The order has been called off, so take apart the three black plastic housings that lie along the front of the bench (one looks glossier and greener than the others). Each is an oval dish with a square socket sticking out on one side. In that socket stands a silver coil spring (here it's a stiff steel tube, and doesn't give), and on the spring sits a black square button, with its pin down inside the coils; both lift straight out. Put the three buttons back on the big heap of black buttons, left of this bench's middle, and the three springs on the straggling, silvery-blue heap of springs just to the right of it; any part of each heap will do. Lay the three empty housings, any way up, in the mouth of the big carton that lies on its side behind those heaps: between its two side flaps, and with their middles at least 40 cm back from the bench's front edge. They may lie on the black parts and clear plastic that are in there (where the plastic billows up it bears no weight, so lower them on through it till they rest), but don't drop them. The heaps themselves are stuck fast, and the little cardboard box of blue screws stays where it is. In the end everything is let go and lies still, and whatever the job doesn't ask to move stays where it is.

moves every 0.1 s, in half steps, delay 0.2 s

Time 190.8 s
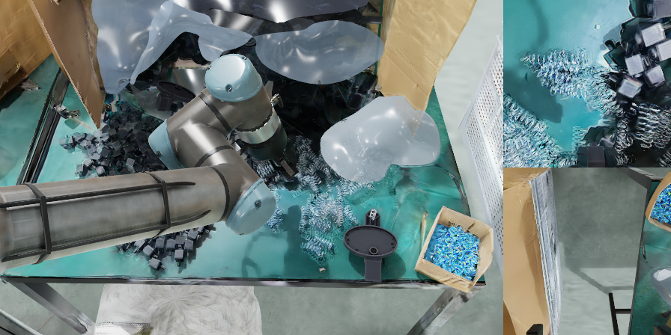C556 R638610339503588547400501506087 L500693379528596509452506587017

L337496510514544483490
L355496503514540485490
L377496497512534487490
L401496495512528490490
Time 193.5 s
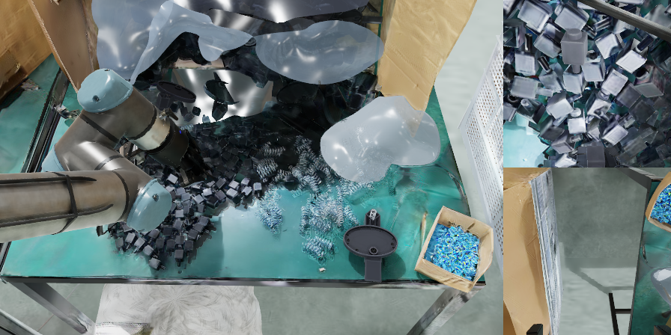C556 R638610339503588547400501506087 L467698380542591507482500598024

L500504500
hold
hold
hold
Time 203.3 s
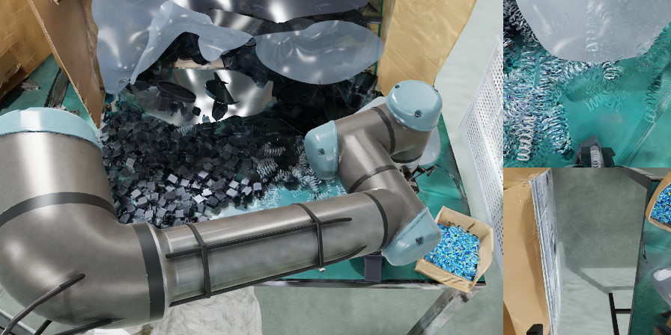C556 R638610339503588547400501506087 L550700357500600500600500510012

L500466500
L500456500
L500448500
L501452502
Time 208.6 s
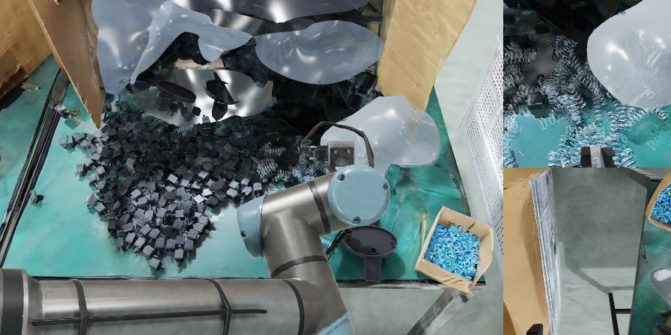C556 R638610339503588547400501506087 L528690361502587550600500497012

L500530500
L500526500
L499524498
L499518498500500500515
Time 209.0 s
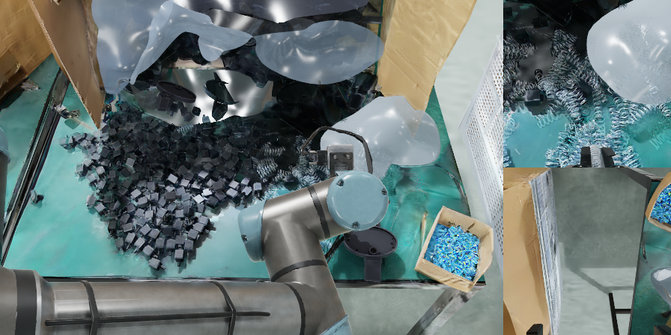C556 R638610339503588547400501506087 L528693361502587550600500497012

L499514498500500500515
L500510500500500500515
L500508500500500500515
L500508500500500500513
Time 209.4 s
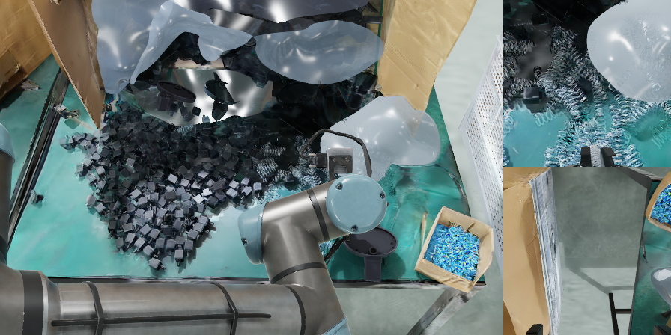C556 R638610339503588547400501506087 L528694361502587550600500497013

L498508501
L497508500
L497506500
L497506500
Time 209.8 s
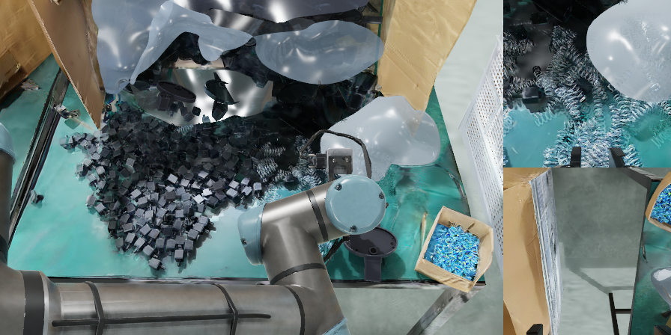C556 R638610339503588547400501506087 L528695361502586550600499497026

L500506500
L500506500
L500504500
L500492500500500503540
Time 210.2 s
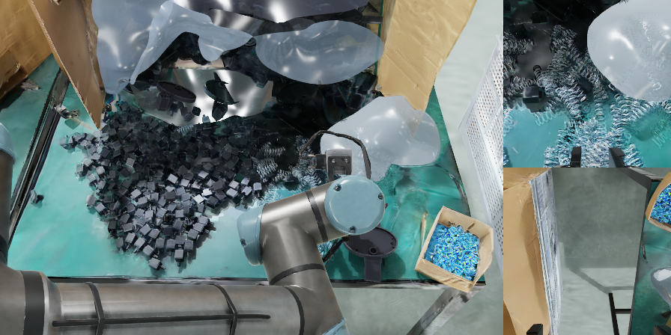C556 R638610339503588547400501506087 L528695361502586550600499496026

L500480500500500503540
L500468500500500503540
L501462502500500500540
L503468500500500500540
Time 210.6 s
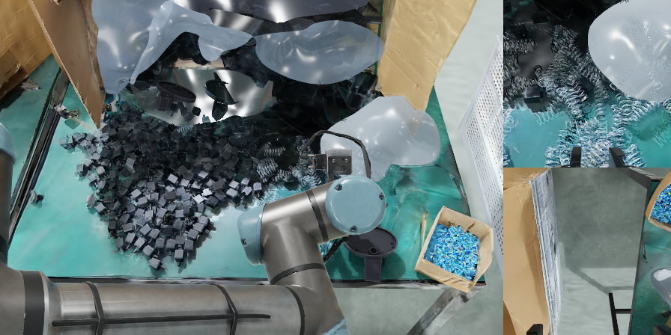C556 R638610339503588547400501506087 L527694361501587550600501496034

L503478500500500500539
L503486500500500500524
L501492502500500500523
L501496502500500500519
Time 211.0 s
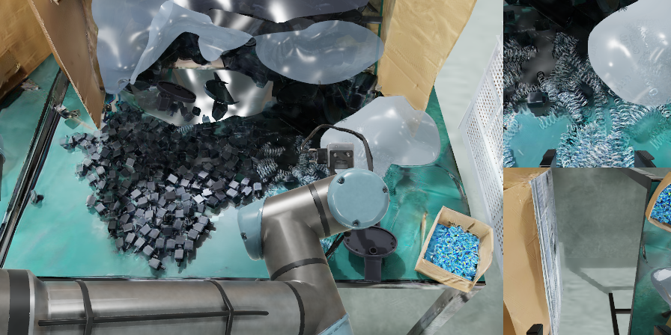C556 R638610339503588547400501506087 L527691361501587550600501496068

L500496500500500500508
L500498500
hold
hold
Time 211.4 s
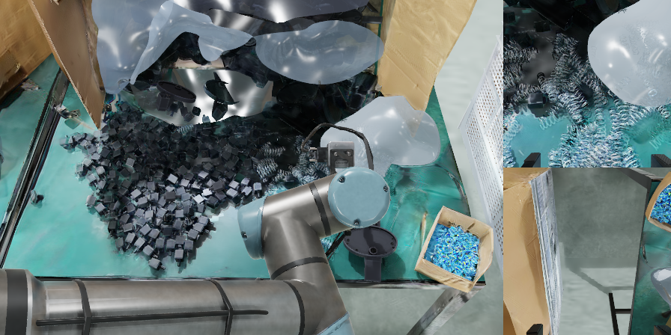C556 R638610339503588547400501506087 L527690361501587550600501496088

hold
L504502499497500500500
L514510498490502503500
L529520497480504507500
L544534494465506511500
L556546489452508515500
L564550482441508517500
L569550476429508519500
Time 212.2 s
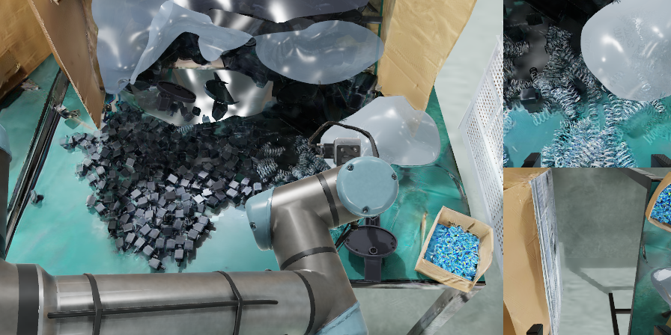C556 R638610339503588547400501506087 L530692361500590543600503495088

L568542471422508517500
L564530467415506515500
L557516465413504509500
L551500464412500504500
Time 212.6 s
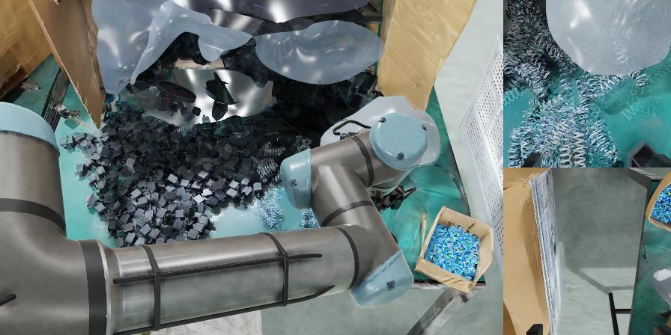C556 R638610339503588547400501506087 L539697358494598517599508490088

L544488465416496500500
L537476469422494498500
L530472474432494497500
L523472481444494496500
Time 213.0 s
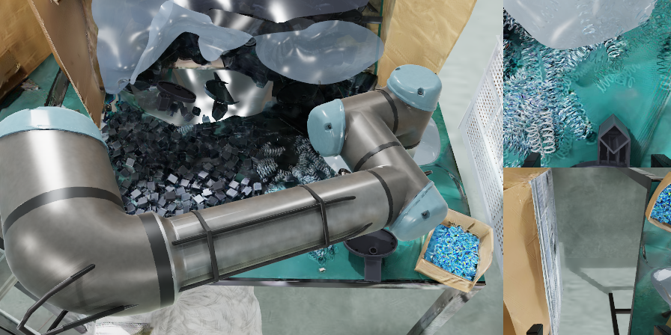C556 R638610339503588547400501506087 L546697353491597477599505486088

L517478486459494495500
L509486492473496496500
L505494496485496497500
L503500497492498499500
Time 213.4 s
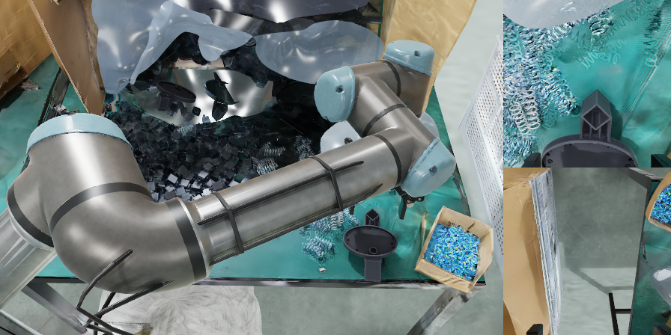C556 R638610339503588547400501506087 L548694351494591458599501488088

L503502500
L501504502
L501506502
L500506500
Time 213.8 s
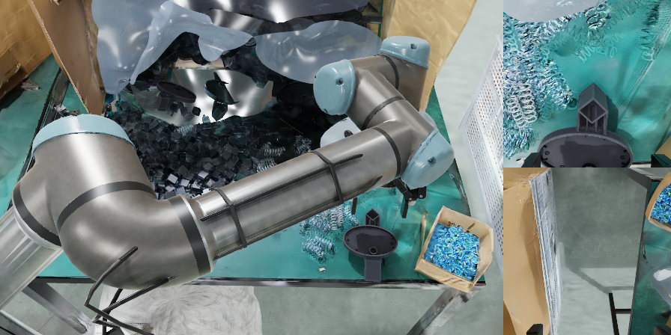C556 R638610339503588547400501506087 L549693351495589454599500489088

L500506500
L500506500
L500506500
L500506500
L500506500
L500506500
L498504501
hold
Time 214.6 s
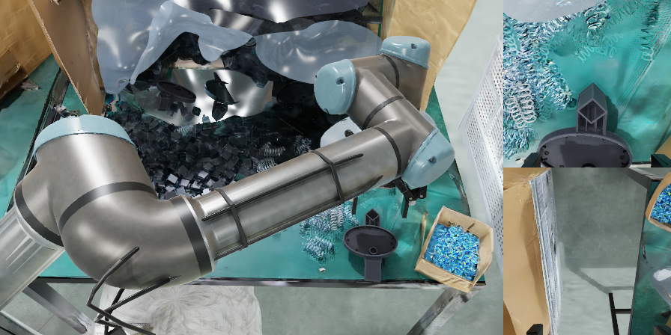C556 R638610339503588547400501506087 L549693351495588454599500489088

hold
hold
hold
L501510507500502500471
L500520513500502500471
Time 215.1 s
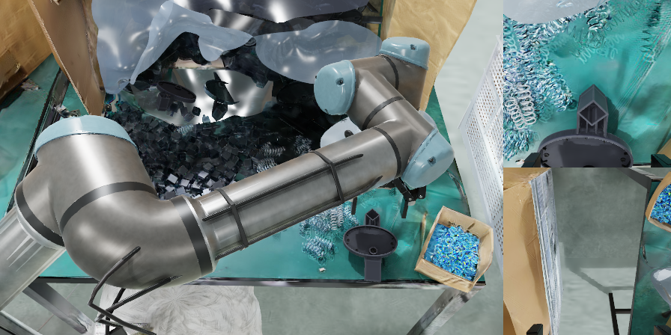C556 R638610339503588547400501506087 L549693351495588453599500489088

L501528520500504500471
L502534524
L501528520500504500478
L500532516500506500494
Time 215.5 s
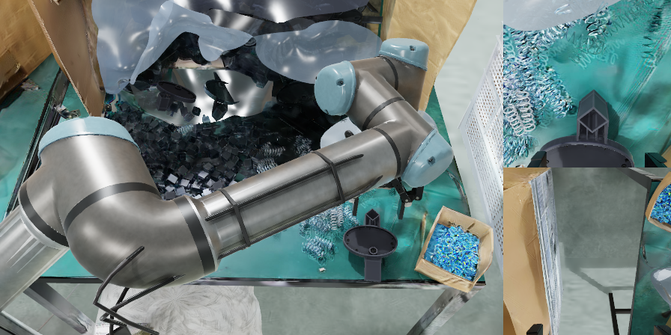C556 R638610339503588547400501506087 L549695352494588453599500488073

L500536513
L501540510500506500500
L501538507
L500532506
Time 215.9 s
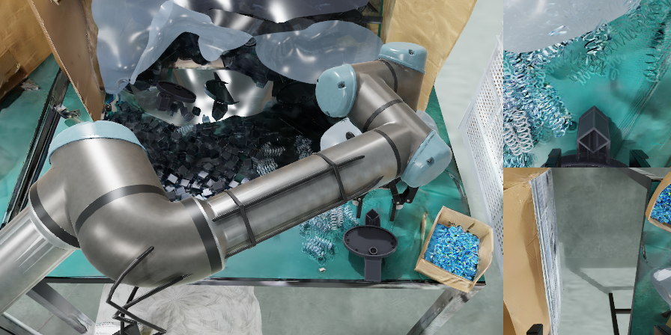C556 R638610339503588547400501506087 L549699354493588453599500486059

L500528503
L500520503500502500460
L498514501501502502460
L500510500501502502460
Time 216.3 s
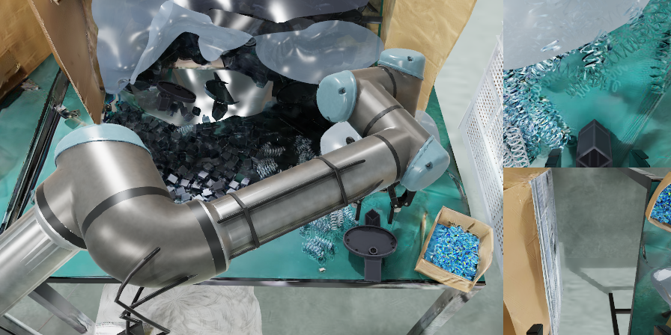C556 R638610339503588547400501506087 L549703355493588453599500484059

L500504500
L500502500500500500460
L502500499500500500466
L502500499500500500468
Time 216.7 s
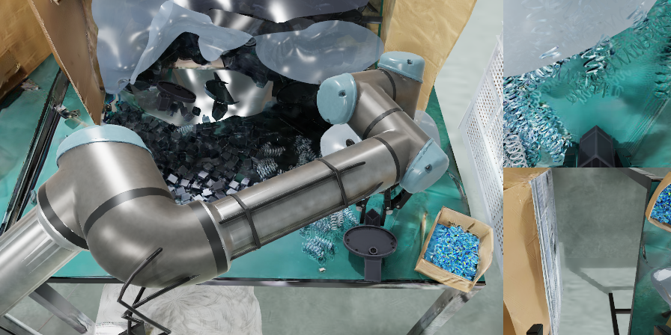C556 R638610339503588547400501506087 L549705355492588454599500484033

L502500499500500500468
L502500499500500500468
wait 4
L502488499
L500476500
L500464500
L498456501
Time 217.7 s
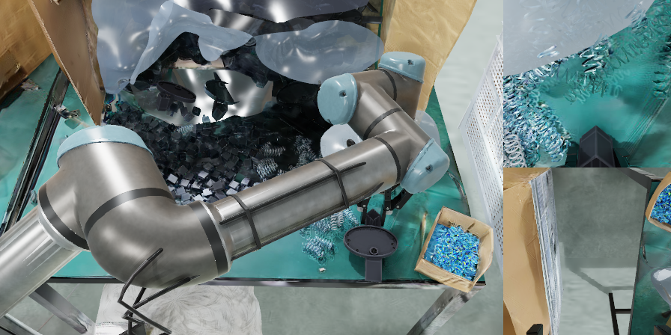C556 R638610339503588547400501506087 L549704355492588453599501484033

L500448500
L501444502
L501440502
L501450502
